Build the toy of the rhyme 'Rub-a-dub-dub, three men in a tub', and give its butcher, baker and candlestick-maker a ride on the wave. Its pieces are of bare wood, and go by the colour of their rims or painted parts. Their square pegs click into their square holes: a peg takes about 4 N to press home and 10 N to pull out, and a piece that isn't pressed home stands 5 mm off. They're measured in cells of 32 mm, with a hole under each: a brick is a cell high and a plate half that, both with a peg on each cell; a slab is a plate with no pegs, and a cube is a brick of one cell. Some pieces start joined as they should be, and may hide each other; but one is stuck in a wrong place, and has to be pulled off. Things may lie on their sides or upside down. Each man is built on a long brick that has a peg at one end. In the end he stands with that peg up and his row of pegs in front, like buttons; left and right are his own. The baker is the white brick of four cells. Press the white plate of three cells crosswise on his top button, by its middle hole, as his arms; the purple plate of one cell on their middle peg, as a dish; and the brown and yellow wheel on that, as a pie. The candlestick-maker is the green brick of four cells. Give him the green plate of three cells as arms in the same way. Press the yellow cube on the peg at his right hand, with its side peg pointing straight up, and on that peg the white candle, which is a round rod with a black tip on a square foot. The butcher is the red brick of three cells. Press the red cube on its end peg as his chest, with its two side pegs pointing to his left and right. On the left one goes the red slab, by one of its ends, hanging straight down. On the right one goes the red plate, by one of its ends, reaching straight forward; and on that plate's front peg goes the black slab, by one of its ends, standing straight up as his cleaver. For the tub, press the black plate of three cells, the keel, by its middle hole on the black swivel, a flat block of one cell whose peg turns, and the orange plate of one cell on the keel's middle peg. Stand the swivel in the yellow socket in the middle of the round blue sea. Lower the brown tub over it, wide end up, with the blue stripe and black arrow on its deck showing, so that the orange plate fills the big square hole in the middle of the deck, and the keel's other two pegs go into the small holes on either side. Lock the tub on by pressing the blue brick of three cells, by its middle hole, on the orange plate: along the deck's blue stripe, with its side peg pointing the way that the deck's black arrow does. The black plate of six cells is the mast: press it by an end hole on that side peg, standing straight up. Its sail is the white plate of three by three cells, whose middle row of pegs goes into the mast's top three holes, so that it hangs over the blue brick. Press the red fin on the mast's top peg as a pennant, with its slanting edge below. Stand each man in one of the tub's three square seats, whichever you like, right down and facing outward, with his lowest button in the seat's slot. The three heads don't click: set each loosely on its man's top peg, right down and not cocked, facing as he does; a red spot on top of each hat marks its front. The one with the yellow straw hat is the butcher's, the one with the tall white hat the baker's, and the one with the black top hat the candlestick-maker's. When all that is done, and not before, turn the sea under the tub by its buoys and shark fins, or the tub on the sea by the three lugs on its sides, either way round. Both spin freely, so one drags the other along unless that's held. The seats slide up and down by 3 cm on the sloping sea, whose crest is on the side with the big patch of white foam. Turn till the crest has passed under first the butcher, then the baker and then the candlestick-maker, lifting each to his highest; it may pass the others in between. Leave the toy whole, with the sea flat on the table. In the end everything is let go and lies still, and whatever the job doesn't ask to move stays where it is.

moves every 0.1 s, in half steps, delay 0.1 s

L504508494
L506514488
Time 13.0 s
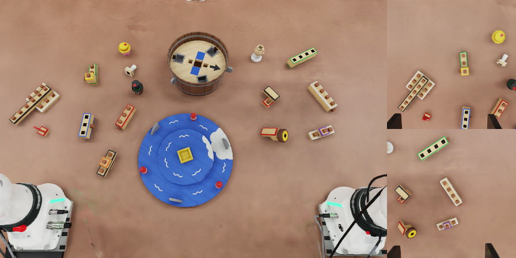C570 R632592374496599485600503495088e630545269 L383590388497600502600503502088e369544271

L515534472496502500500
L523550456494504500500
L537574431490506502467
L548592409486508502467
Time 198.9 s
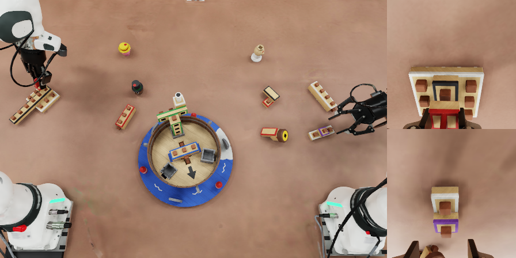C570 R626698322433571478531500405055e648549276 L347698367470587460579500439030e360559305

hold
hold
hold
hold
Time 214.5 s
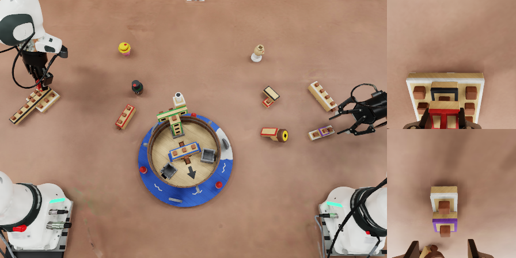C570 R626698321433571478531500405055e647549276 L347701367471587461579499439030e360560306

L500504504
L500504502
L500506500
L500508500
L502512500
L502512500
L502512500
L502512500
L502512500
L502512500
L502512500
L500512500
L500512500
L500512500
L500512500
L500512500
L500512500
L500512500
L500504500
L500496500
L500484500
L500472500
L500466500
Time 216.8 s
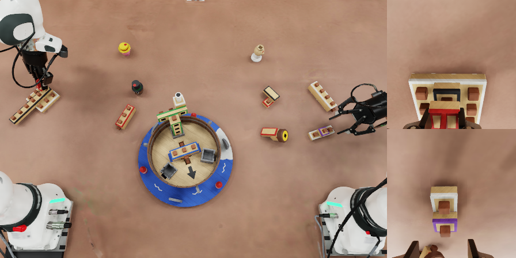C570 R626698321433571478531500405055e647549276 L347701368470587461579500439030e360560306

L500460496
L500468492
L502476486
L502478484
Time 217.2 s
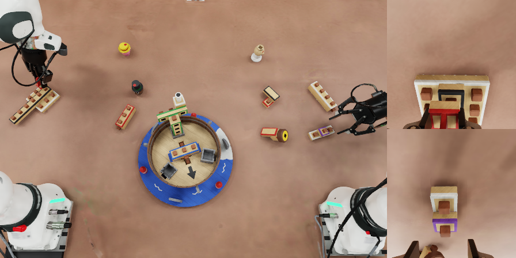C570 R626698321433571478531500405055e647549276 L347700369470588462579501439030e360560306

L502484484
L502488482
L502488482
L502488482
L502488482
L502488484
L502488484
L502486486
L502486490
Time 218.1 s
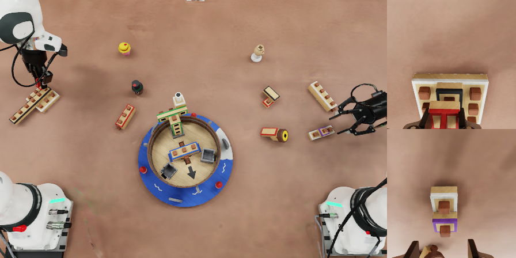C570 R626698321433571478531500405055e647549276 L346700368470587461579500439030e360560306

L504486492
L504488496
L504490496
L502496498
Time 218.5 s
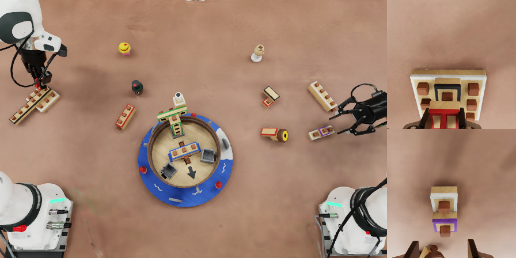C570 R626698321433571478531500405055e647549276 L346699368470587461579500439030e360559305

L502500498
hold
L502504500
L502504502
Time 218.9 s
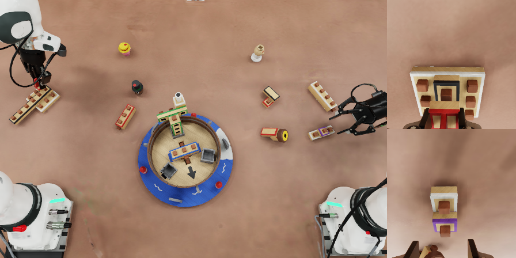C570 R626698321433571478531500405055e647549276 L346698367470587461579500439030e360559304

L502504502
L502504502
L504504502
L504504502
L502504504
L502502504
L500502504
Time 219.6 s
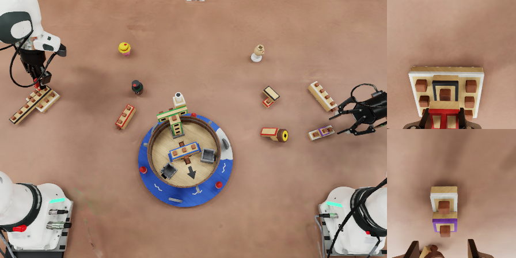C570 R626698321433571478531500405055e647549276 L347698367470587461579500439030e360559304

L500502504
L502506506
L502510508
L502512508
L502514508
L502514508
L502514508
L502514508
L502512510
L500510508
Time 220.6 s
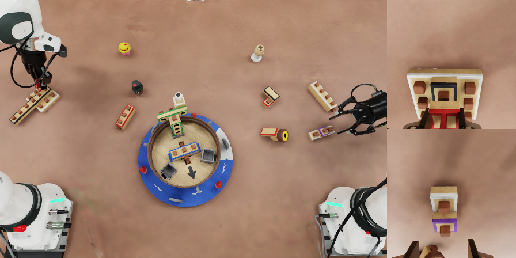C570 R626698321433571478531500405055e647549276 L347699367470587461579500439030e360559305

L498506508
L498504506
L498502504
hold
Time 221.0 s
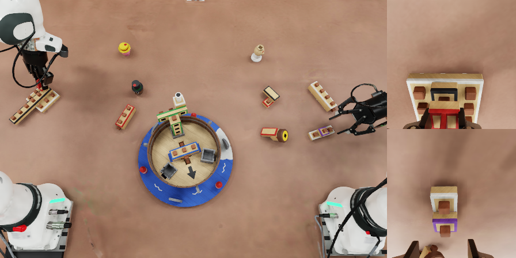C570 R626698321433571478531500405055e647549276 L347701368471587461579499439030e360560306

L498502500
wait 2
L498502500
L498504500
L498504500
L496504500
L496506500
L496506500
L498510500
L498512500
L498512500
L498512500
L498512500
L498512500
L498512500
L498512500
L498512500
L498512500
L498512500
L498512500
L498512500
L498512500
L498512500
L498504500
L498496500
L498484500
L500474500
L500466500
L500460498
L500466494
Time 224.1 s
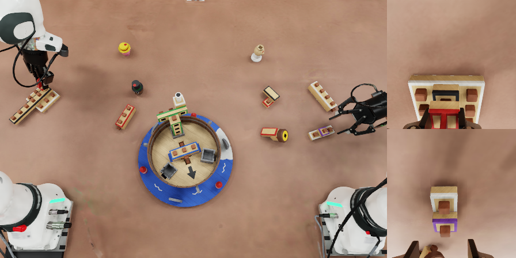C570 R626698321433571478531500405055e647549276 L348701368471588461579499439030e360560306

L500474490
L500476488
L498482488
L498488486
L498488486
L498488486
L498488486
L498488486
L498486488
